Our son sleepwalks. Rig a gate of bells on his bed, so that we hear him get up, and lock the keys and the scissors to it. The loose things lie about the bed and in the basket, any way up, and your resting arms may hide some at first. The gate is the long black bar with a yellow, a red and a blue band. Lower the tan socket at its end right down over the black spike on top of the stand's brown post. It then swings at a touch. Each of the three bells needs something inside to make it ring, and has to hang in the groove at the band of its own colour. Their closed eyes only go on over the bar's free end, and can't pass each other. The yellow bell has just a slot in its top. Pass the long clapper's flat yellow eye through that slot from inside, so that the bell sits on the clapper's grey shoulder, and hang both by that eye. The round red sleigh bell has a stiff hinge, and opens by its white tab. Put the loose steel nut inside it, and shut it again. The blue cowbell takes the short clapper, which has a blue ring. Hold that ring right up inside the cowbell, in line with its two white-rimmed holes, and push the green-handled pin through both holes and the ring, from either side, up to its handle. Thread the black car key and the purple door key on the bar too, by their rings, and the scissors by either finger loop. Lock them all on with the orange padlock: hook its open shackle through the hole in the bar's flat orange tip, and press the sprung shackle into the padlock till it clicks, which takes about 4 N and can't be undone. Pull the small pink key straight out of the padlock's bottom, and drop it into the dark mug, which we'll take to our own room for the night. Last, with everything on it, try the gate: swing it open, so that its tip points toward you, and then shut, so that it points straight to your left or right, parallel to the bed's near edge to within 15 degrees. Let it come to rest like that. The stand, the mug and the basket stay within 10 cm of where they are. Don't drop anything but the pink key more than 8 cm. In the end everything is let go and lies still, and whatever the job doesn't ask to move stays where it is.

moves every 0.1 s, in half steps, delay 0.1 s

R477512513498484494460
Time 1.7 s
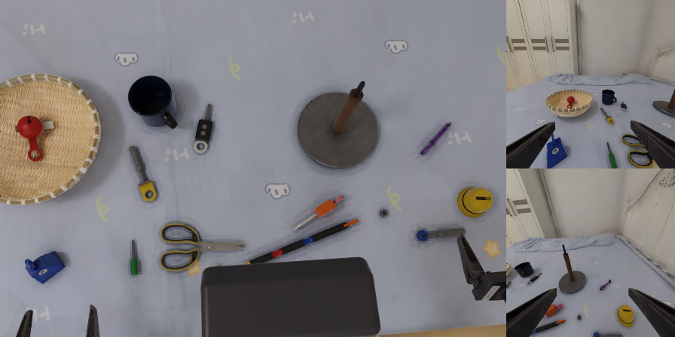C576 R591683268487546588599505512095 L429701240493529595600499508094

R454524527497470488460
R438540532493462488460
R422544527491454487475
R434546524491462485487
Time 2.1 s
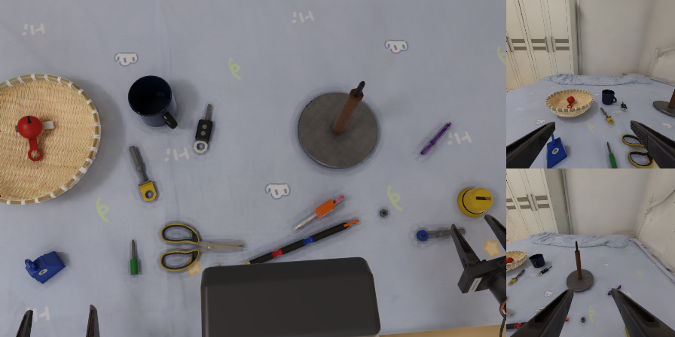C576 R581687274471548583594497534042 L429701240493529595600499508094

R433544522493462486500
R455532513494476492500
R453534509494476492500
R443536509497470490500
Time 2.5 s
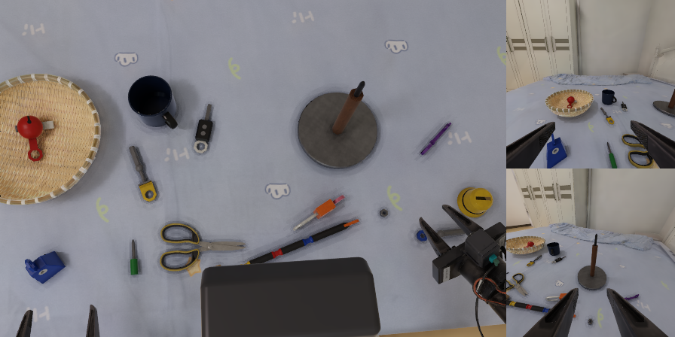C576 R572692277460551576586491551038 L429701240493529595600499508094

R454532505494476492500
R452536503495476490500
R440536502499468490500
R450534501496474492500
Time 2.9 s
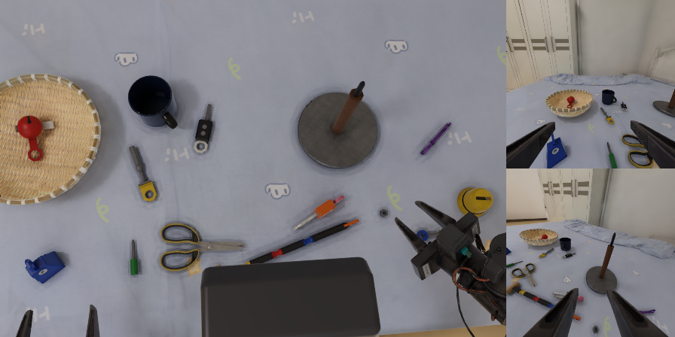C576 R561697278448554567572486567038 L429701240493529595600499508094

R452540497495476490500
R440540494497470490500
R448536493496474492500
R448540491494476492500
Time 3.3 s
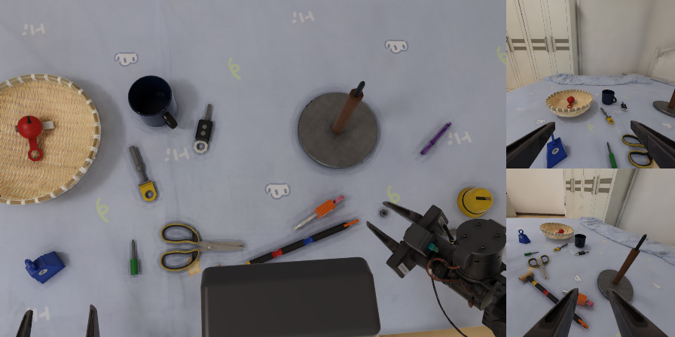C576 R552702277442557558561483578038 L429701240493529595600499508094

R441542488498470492500
R447540489496474492500
R449544485496476492500
R441544480498470492500
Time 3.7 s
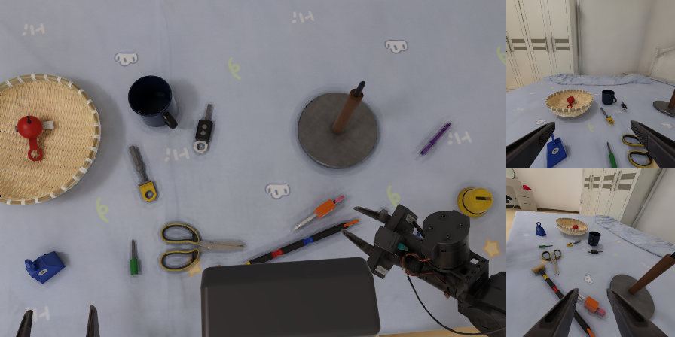C576 R542709275435560547544480587038 L429701240493529595600499508094

R447540483498472492500
R447544481496474492500
R441544478498472492500
R447542477498474492500
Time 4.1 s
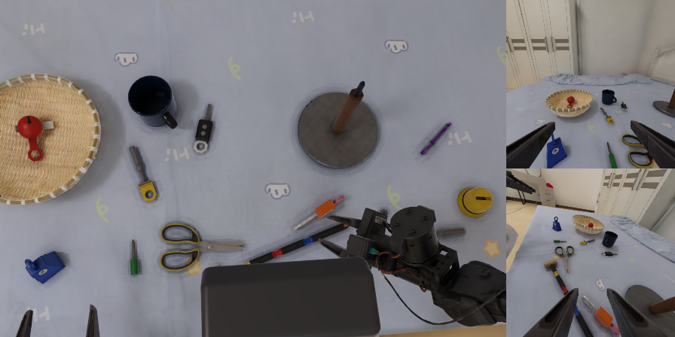C576 R531715272430563534526477594038 L429701240493529595600499508094

R447546475498474494500
R444546473498470494500
R450546473498472494500
R450548471498474494500
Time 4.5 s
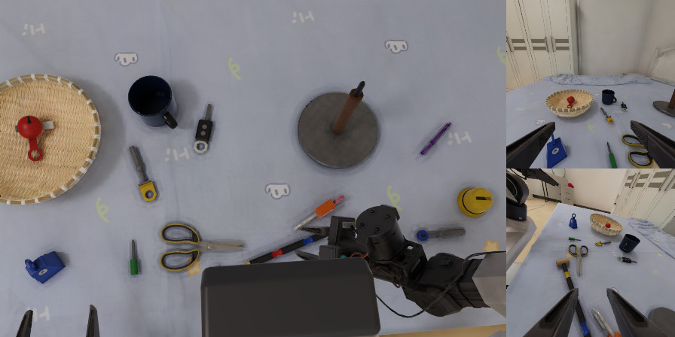C576 R522722267427565521507476597038 L429701240493529595600499508094

R446550469498472494500
R448548471498472494500
R450550473500472494500
R449552475500472496500
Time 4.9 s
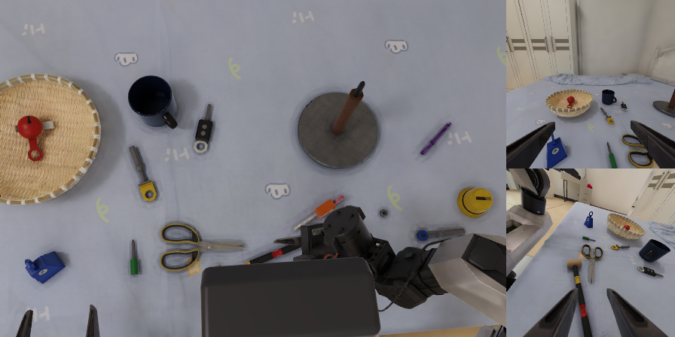C576 R512730262426566509489474596038 L429701240493529595600499508094

R453550475498474496500
R471536484498484496500
R477530487500488496500
R477528489500488498500
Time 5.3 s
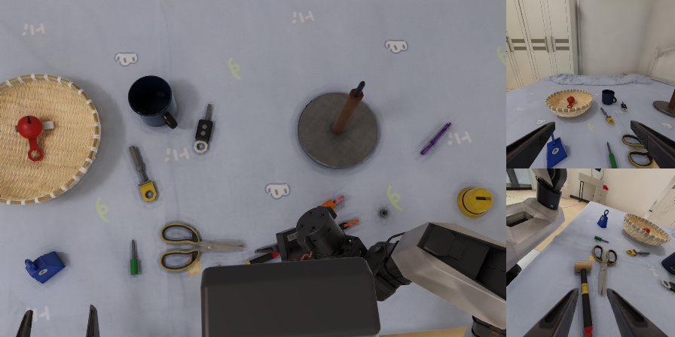C576 R505736259426568500476474594038 L429701240493529595600499508094

R477528487498486498500
R481526489500488498500
R485520491500492498500
R487516491500492500500
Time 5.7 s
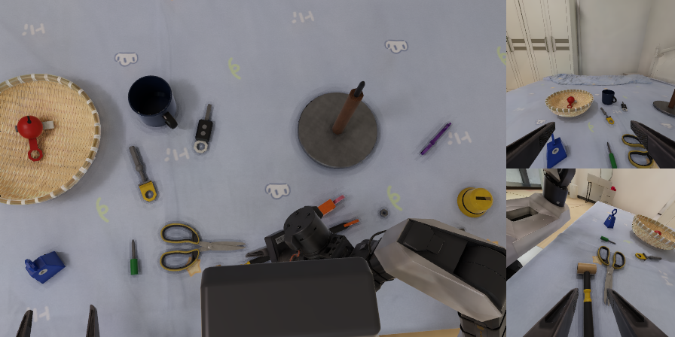C576 R502740257427568495469474591038 L429701240493529595600499508094

R488514493500492500500
R488514495498494500500
R488514495498494498500
R490512495
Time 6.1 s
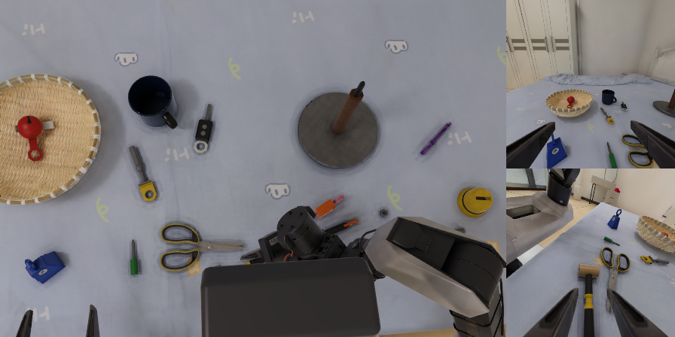C576 R500742257427568492466474590038 L429701240493529595600499508094

R494508496
R498504496
hold
hold
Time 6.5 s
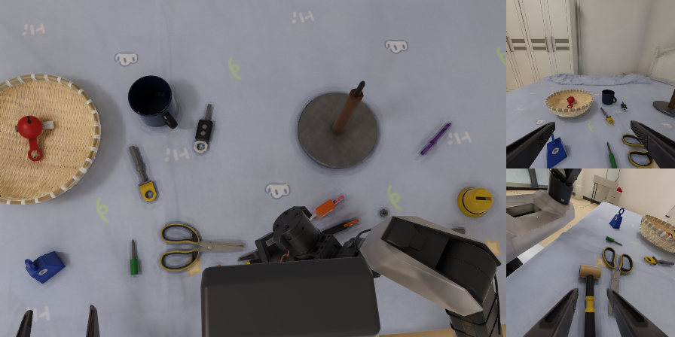C576 R499743256427568491464474590038 L429701240493529595600499508094

R490518497
R480530497
R478538497500498498500
R482534497
R486528497
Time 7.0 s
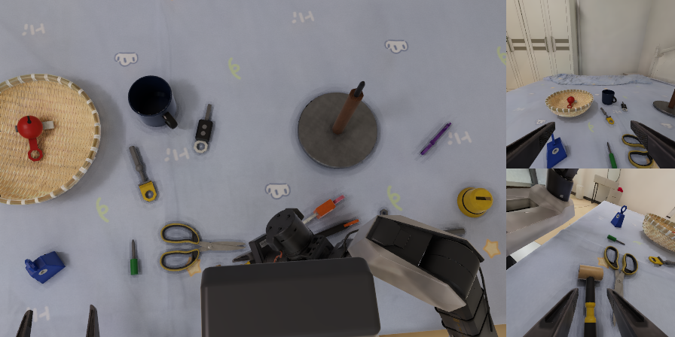C576 R495748256428568491464474589038 L429701240493529595600499508094

R492518498
R494514498
R492512500
R490514499
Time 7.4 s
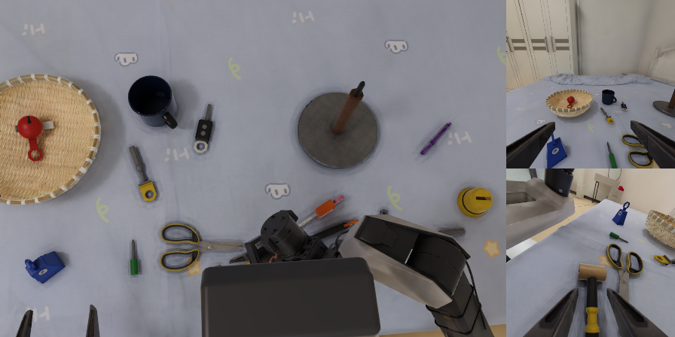C576 R494750256428568491464474589038 L429701240493529595600499508094

R490516499
R490516499
R494512500
R498506498
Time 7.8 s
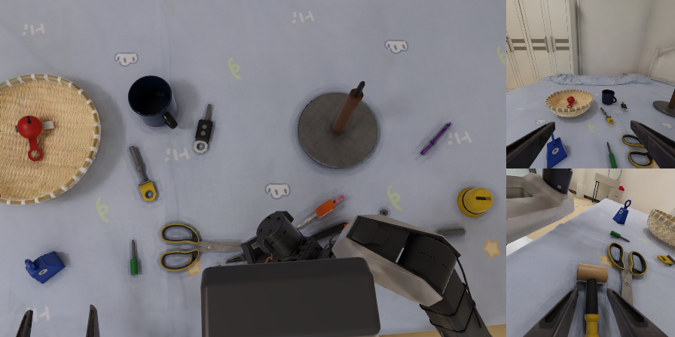C576 R492753255428568490463474589038 L429701240493529595600499508094

hold
hold
hold
R500502500502500498462
R500502500502500498462
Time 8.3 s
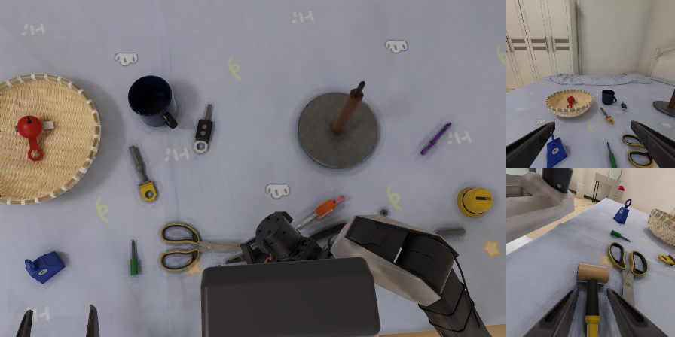C576 R492753255428569491463473589031 L429701240493529595600499508094

R500502500500500500476
R500500500500500500487
R500502500500500498487
R500502500500500500487
hold
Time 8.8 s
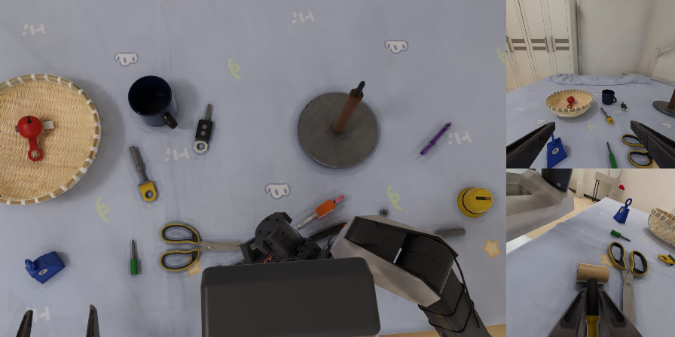C576 R492753255428569491463473589015 L429701240493529595600499508094

hold
hold
hold
R504478500
R508456500
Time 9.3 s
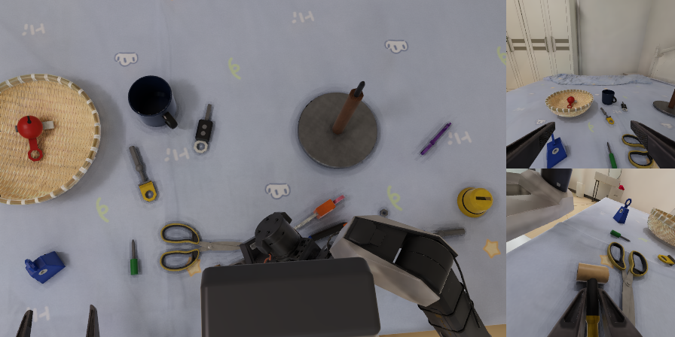C576 R492753255428569491463474589015 L429701240493529595600499508094

R510436503
R506424508
R502444508
R498468508
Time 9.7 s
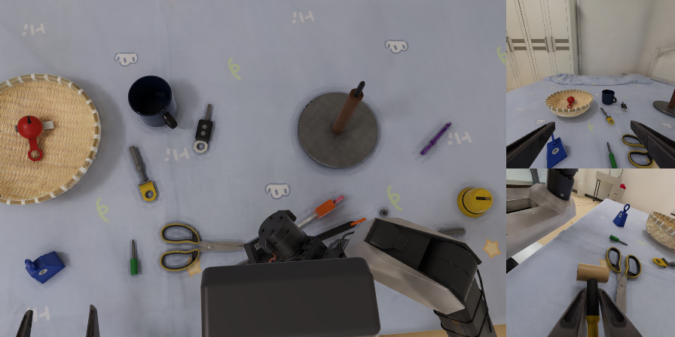C576 R494744255429570490463474589015 L429701240493529595600499508094

R498486504
R498492502
R498492502
R498492502
R498492502
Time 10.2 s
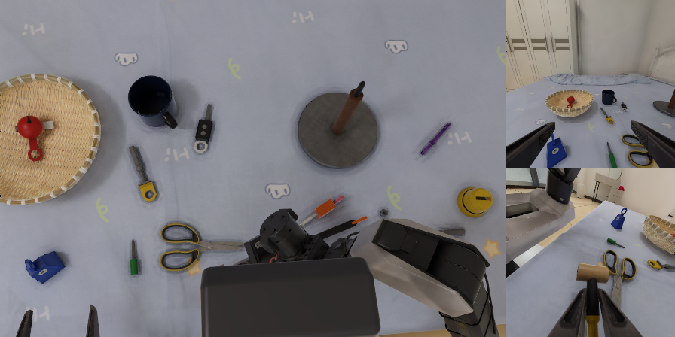C576 R494743255428569491463474589015 L429701240493529595600499508094

R500494502
hold
hold
hold
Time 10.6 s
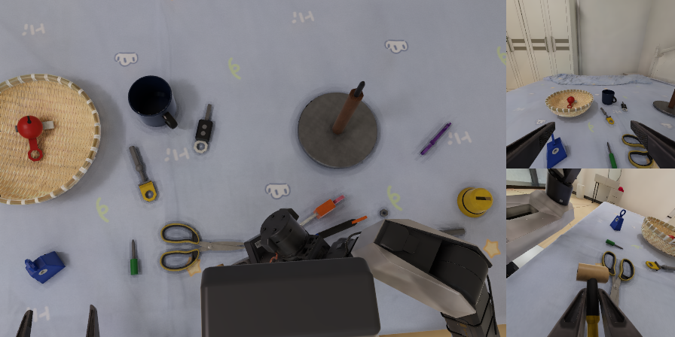C576 R494742256428569491463473589015 L429701240493529595600499508094

hold
R505482522492514506490
R511462543485526511490
R518446559485532517490
R522442561485532519490
R522442559485530521490
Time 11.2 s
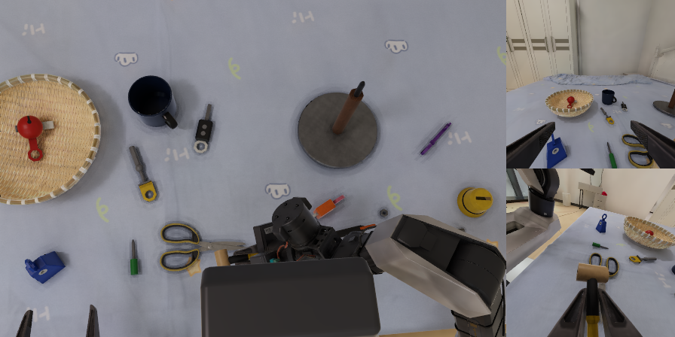C576 R496734264421561498484483597015 L429701240493529595600499508094

R522442559485530521490
R524442560485532519490
R524442560485532519490
R525442558485530521490
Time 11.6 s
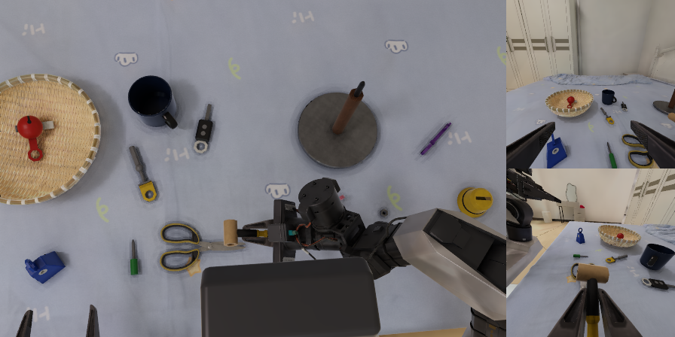C576 R500725274415552507504493600015 L429701240493529595600499508094

R525442558485528521490
R527444558485528519490
R527444558485530521490
R529444556485530521490
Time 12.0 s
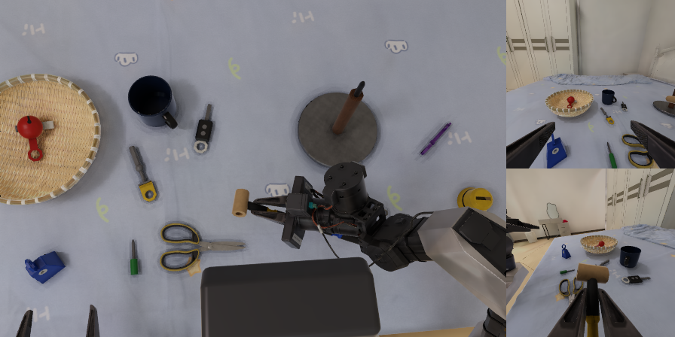C576 R504715284411542519525509597015 L429701240493529595600499508094

R531446552485528521490
R533448548483528521490
R533448548483528521490
R535448546483526521490
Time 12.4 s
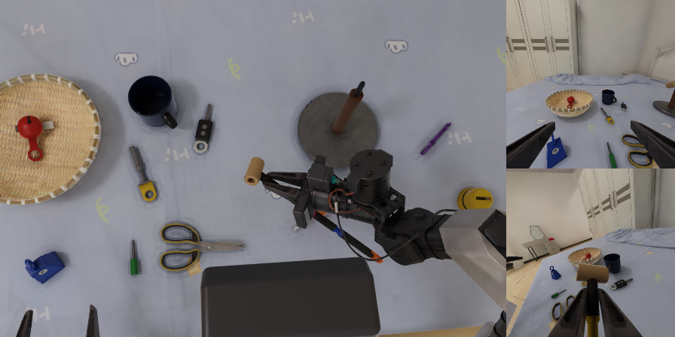C576 R510704295411532533542529586015 L429701240493529595600499508094

R535450544483526521490
R537450544485526523490
R537450542485528523490
R538456538483528521490
